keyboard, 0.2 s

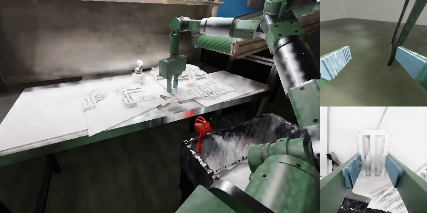R 62 307 705, 0 100 0, 66 0 75, 43. L -561 633 -43, -65 35 68, 72 -3 70, 86. Base. Head -44 30. Camera 329, 0 50 86, 100 0 0

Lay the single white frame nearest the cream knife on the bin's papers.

R> d2 r7 x15
